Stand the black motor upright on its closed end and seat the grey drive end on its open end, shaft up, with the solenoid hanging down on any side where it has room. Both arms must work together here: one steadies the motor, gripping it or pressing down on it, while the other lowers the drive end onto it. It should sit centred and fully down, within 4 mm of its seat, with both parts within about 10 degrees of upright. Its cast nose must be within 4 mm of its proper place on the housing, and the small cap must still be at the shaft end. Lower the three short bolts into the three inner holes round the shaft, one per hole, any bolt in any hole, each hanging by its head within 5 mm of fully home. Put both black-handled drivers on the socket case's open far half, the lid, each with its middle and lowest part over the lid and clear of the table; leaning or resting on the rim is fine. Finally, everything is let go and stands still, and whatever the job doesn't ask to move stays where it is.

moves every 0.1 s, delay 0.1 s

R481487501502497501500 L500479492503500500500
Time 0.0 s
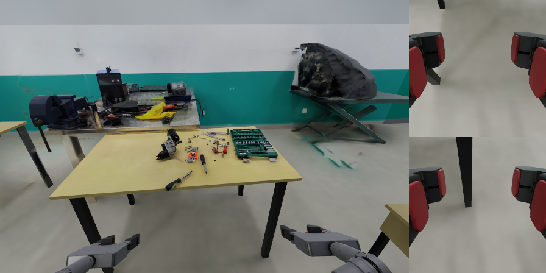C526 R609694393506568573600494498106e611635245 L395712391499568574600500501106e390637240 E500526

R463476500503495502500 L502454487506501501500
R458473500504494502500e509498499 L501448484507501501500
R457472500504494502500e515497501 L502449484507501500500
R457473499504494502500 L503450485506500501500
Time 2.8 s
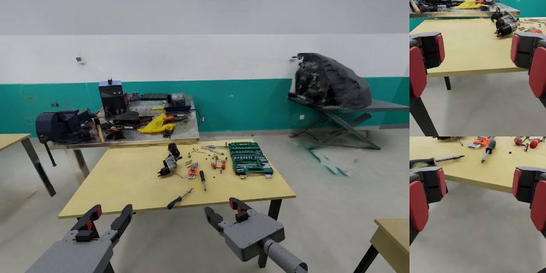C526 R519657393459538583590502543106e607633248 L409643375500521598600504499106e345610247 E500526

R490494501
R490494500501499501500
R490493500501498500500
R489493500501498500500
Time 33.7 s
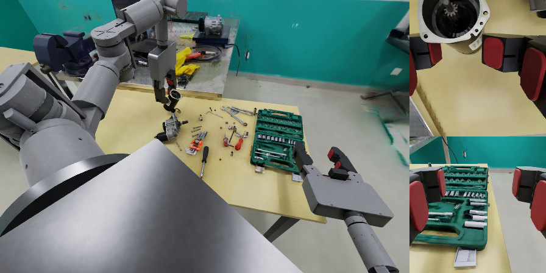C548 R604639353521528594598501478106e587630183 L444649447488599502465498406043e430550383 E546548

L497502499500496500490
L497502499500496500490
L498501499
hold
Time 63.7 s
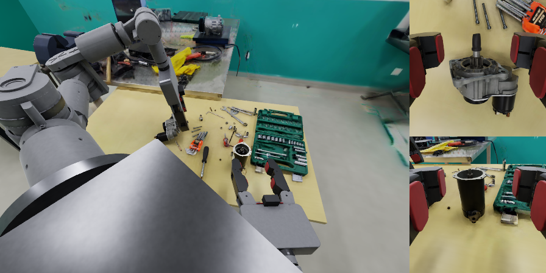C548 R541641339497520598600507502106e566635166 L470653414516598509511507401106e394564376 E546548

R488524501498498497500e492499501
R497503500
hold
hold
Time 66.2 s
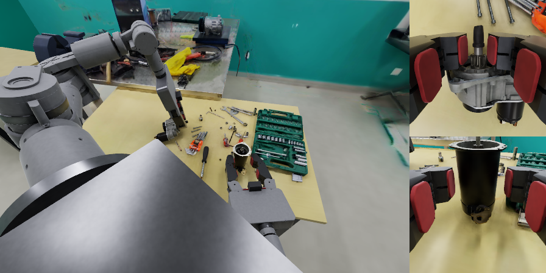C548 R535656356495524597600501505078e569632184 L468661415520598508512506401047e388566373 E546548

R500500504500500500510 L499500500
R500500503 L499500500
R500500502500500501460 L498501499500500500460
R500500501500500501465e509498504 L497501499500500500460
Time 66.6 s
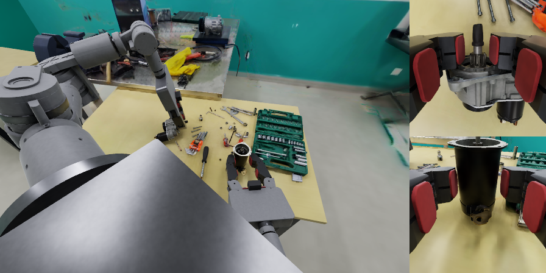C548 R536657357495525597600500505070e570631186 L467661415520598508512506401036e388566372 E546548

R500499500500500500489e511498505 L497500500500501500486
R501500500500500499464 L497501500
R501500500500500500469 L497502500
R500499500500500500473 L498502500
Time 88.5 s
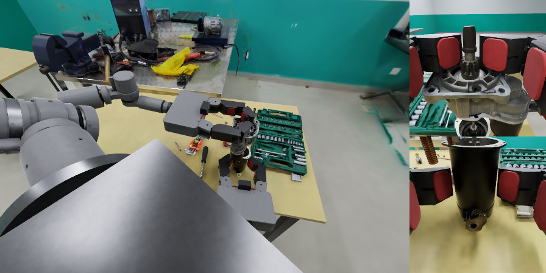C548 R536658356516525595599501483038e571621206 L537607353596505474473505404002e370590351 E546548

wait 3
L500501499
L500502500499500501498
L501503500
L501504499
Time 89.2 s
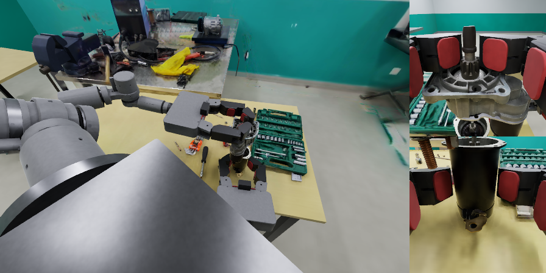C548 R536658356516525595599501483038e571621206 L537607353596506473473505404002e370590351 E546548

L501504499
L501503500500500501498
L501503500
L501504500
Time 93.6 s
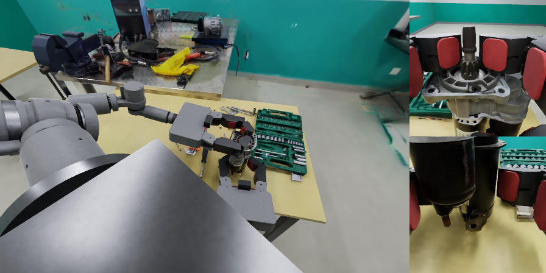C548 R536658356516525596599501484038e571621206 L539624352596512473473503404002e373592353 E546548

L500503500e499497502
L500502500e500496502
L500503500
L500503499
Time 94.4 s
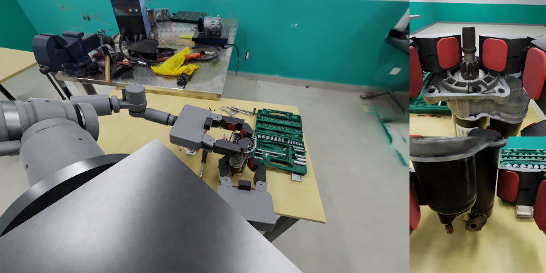C548 R536658356516525596599501483037e571621206 L539626352596512473473502404002e374592353 E546548

L500503500
L500503500
L500504500
L499505500
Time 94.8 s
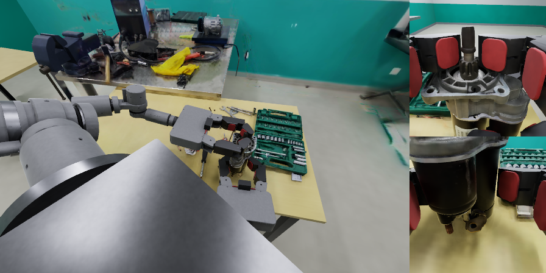C548 R536658356516525596599501483037e571621206 L539626352596511473473502404002e374593353 E546548

L499504500
L500502500
hold
hold
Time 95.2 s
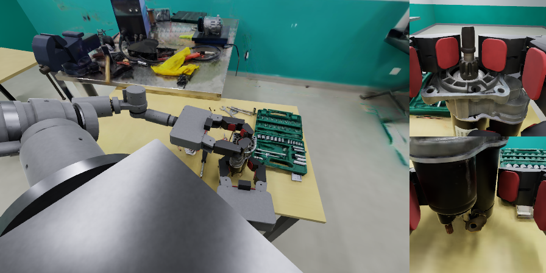C548 R536658356516525596599501483037e571621206 L539626352596510473473503404002e374594353 E546548

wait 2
L501501502501500501525
L501500505501500501525
L501500506500500500540
L502499506500500500522
L501499503500500500540
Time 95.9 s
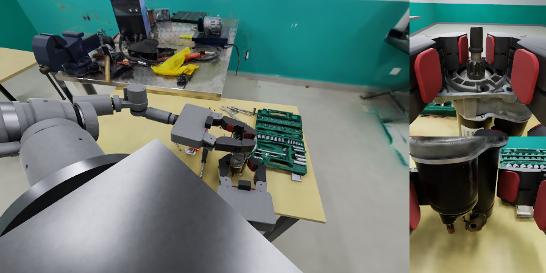C548 R536658356516525595599501483037e571621206 L540626354596511473473503404046e375593354 E546548

L500500501500500500528
R498499500500500500514 L500499500500500500533
R496499500500500500510 L500499500500500500525
R497499501500500500540 L497495501500500500507
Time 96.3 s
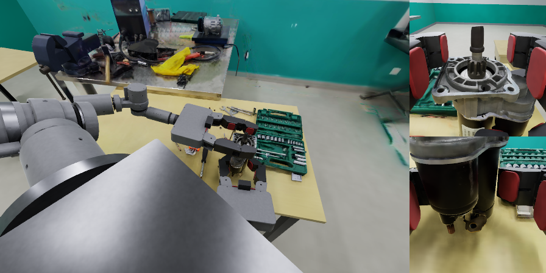C548 R536658356516525595599501483037e571621206 L540627355596511473473503404103e375593354 E546548

R498499501500500500540 L494490502
R498499500500500500511 L492489502
R498500500500500500508 L493491501
R499500500500500500540 L494491501
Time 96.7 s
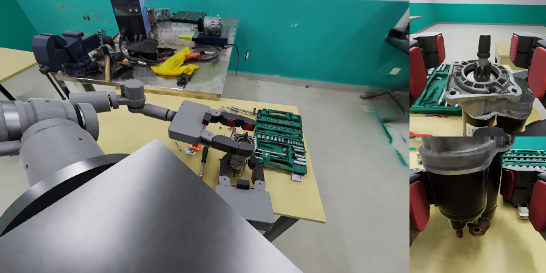C548 R534657357516525596599501483066e570621206 L538623356596512474473503404106e373591354 E546548

R498499500500500500540 L493490501e494499493
R497499500500500501513 L492489502e494500492
R498500500 L493491502
R497500495 L493491502
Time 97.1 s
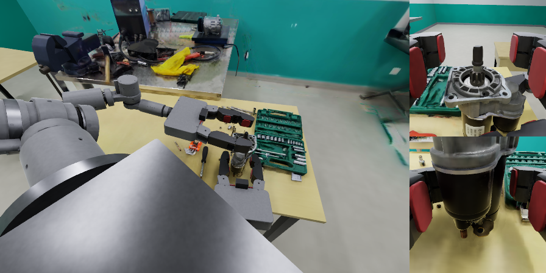C548 R533656357516524596599501484105e569621206 L535619357596511474473503404106e371590352 E546548

R495499490 L493490501
R495499487 L492489501
R495500490 L494491501
R496500490 L494491501
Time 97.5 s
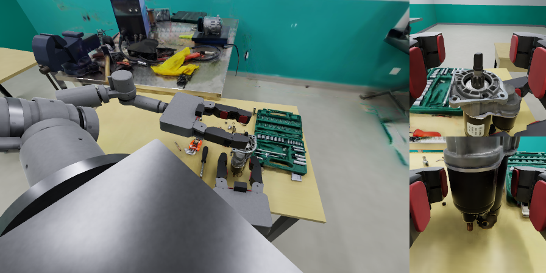C548 R531655353515524596599501484106e569622205 L532615358596512474473503404106e369588350 E546548

R495499488 L492489502
R495499487 L492489502
R496499490 L494491501
R498498490 L497496500e499504495
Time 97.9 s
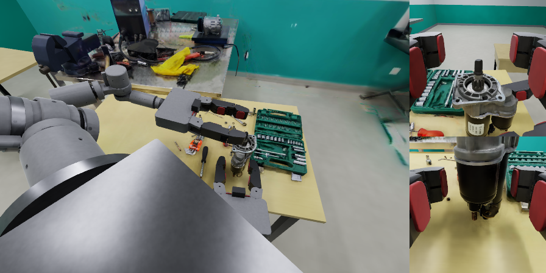C548 R529655349515524596599501484106e569624202 L529610359596511474473503404106e367587348 E546548

R498496488501500500500 Le500505496
R498495487502500500500
R498495488
R499497492501500500500
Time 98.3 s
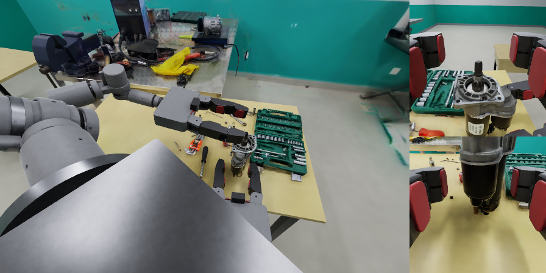C548 R528653344515523596599501484106e570625199 L528609359596512474473503404106e367588347 E546548

R499498492
R498496491502500500500
R498496491e497505490
R499497491e497505490
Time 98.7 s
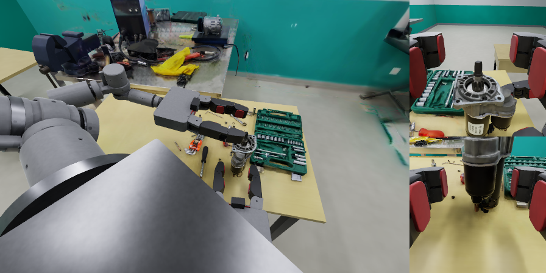C548 R527651340515520597599501484106e570627197 L528609359596512474473503404106e367588347 E546548

R498498491501500500500
R499498493
R500498495
R499498495
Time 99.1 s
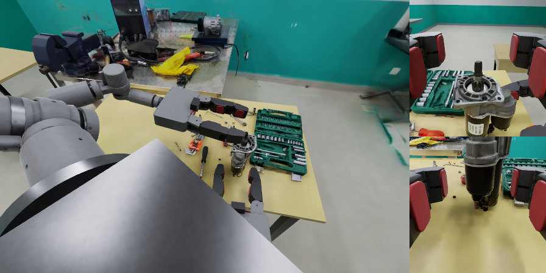C548 R527650337515519597599501484106e570628194 L528609359596512474473503404106e367588347 E546548

R499498495501500500500
R499499496
R499499496
R500498496
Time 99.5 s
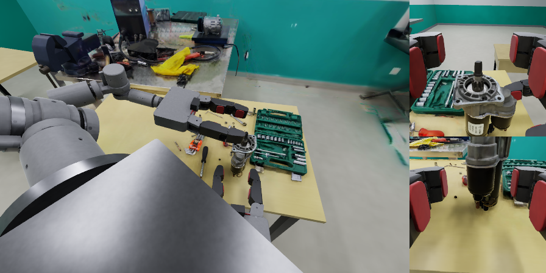C548 R526649335515518597599501485106e570629193 L528609359596512474473503404106e367588347 E546548

R500499496501501500500
R500499497e496502494
R499498497
R499499496
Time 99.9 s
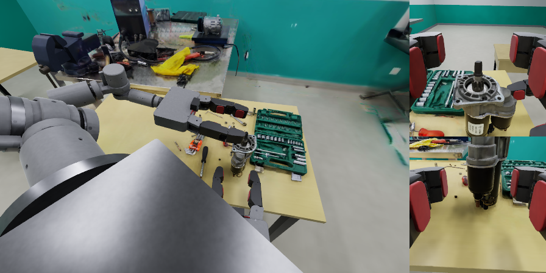C548 R526648333516517597599500484106e569629191 L528609359596512474473503404106e367588347 E546548

R500499497
R499499497501500500500
R499499496
R499499496
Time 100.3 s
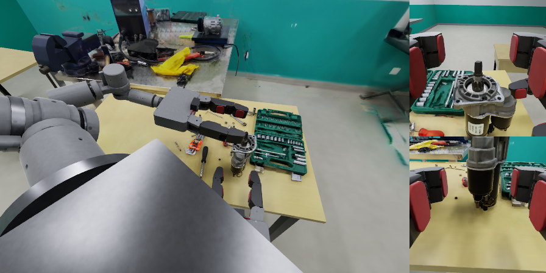C548 R526647332516516597599500484106e569630190 L528609359596512474473503404106e367588347 E546548

R500499497
R500499498
hold
hold
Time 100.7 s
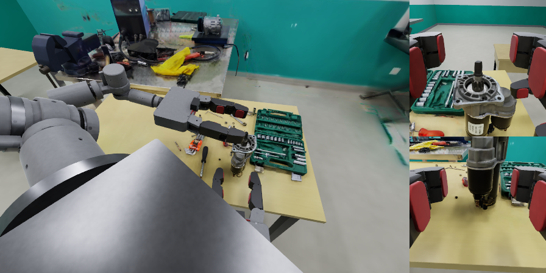C548 R526647331516516597599501484106e569630189 L528609359596512474473503404106e367588347 E546548

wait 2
R502498498502498501500e509501495
R509489495505495502500e526504483
R517475490507491502500e544504471
R525462484510489501500e556500461
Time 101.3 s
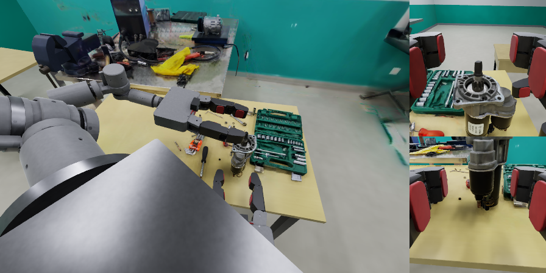C548 R527644329509513599599504490106e576631184 L528609359596512474473503404106e367588347 E546548

R525453479511489499500e555494458
R521454478510491497500e546490463
R515470484506495496500e529491475
R506488493502498498500e512496490
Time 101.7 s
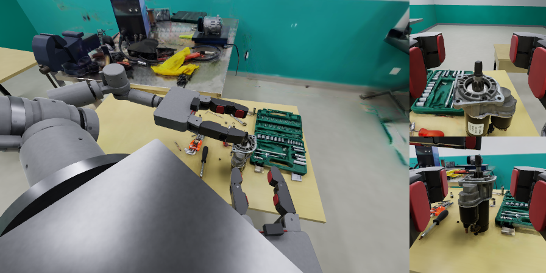C548 R537625321496498600600503504106e596629170 L528609359596512474473503404106e367588347 E546548

R501498499
hold
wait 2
L497506512501496500500e497503493
L485520542504488502500e490506478
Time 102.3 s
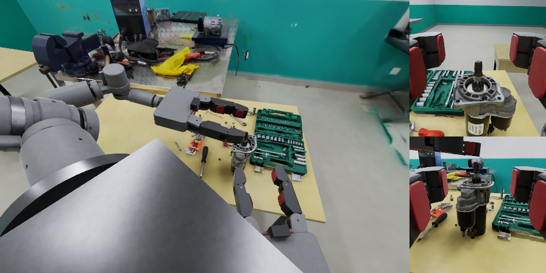C548 R538624320495497600600501505106e599628168 L528610359596511474474503404106e366588345 E546548

L466537575507479506500e483507462
L447546590509474509500e480504453
L438543581508476510500e482499455
L451529554505484508500e489497469
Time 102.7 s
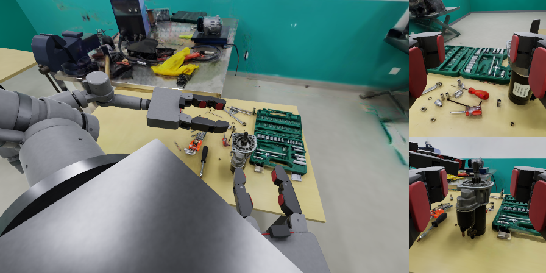C548 R538624320495497600600501505106e599628168 L511624389598522505503512401106e361590332 E546548

L479512520502494503500e496499488
L496502503
hold
hold
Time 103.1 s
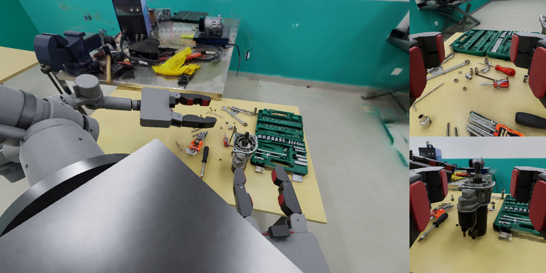C548 R538624320495497600600501505106e599628167 L502630399595526517513516402106e358590324 E546548

hold
L472531524495489504500e496500485
L412587558485469511500e491500456
L430567542489476508500e494500466
L440549525493483506500e496498474
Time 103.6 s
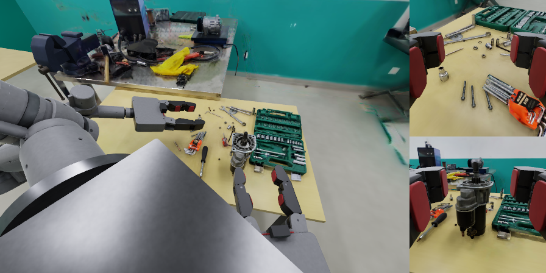C548 R538624320495497600600501505106e599628168 L482649412586536535535506407106e356590316 E546548

L464528512496490504500e498498485
L487510505499496502500
hold
hold
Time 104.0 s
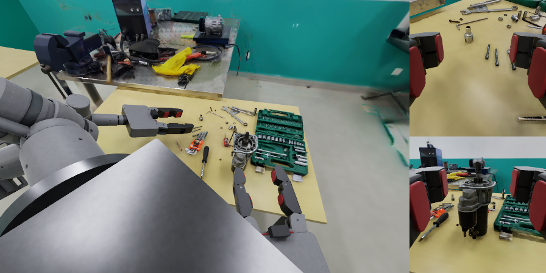C548 R538624320495497600600501505106e599628168 L471659416580542543546504411106e355589310 E546548

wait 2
L501501500
L502502500
L502503501
L502503501
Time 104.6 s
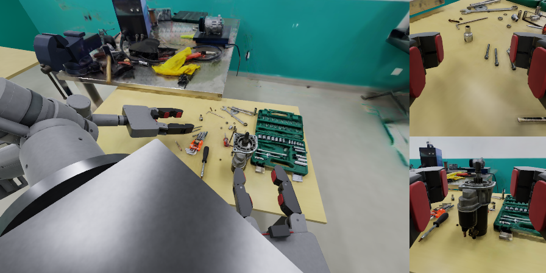C548 R538624320495497600600501505106e599628168 L471659416580542543546504411106e355589310 E546548

L503502501
L501502501
L502502500
L502502500
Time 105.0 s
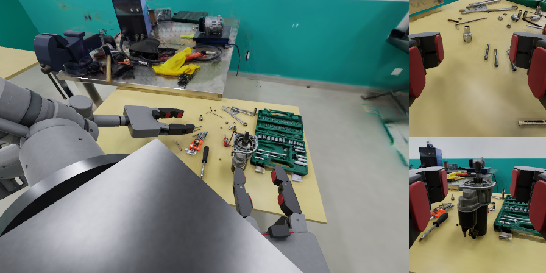C548 R538624320495497600600501505106e599628168 L472660417580542543546503411106e356590311 E546548

L502502501
L503503501
L503503501
L501502501
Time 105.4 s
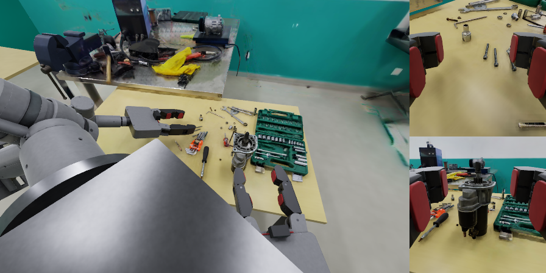C548 R538624320495497600600501505106e599628168 L473661417580542543546503411106e356590312 E546548

L501502501e499497506
L502502501e499497507
L503502501
L503503500
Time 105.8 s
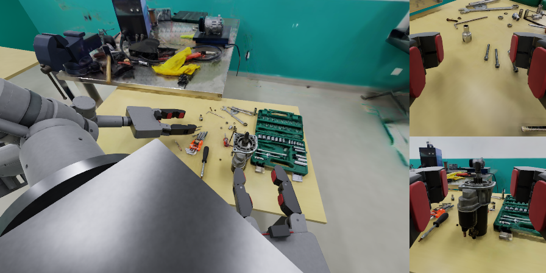C548 R538624320495497600600501505106e599628168 L474662418580542543546504411106e356590313 E546548

L502503501500501500500
L502503501
L502503501
L501503500
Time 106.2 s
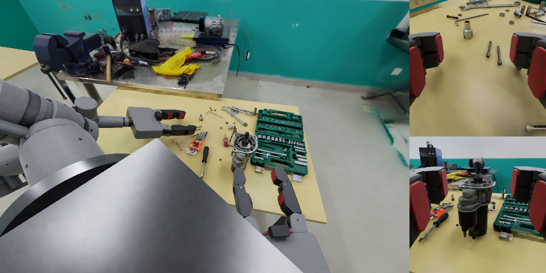C548 R538624320495497600600501505106e599628168 L474664418580542543545504411106e356590314 E546548

hold
L500502500
L500502500
L501502500
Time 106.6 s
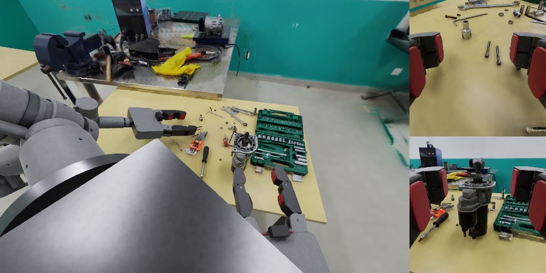C548 R538624320495497600600501505106e599628168 L475664418580542542545504411106e357591315 E546548

L500502500
L500502499
L500502499e499497503
L500502500e499496504
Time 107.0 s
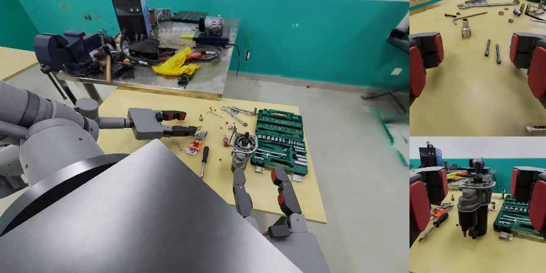C548 R538624320495497600600501505106e599628168 L475665418580542542545504411106e357591315 E546548

L501502500
L501503500
L500502500
L500502500
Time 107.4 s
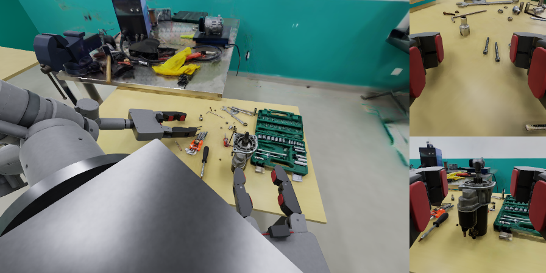C548 R538624320495497600600501505106e599628168 L475666417580542542545504411106e357591315 E546548

L500503500
L500502500
L500502500
L500502500
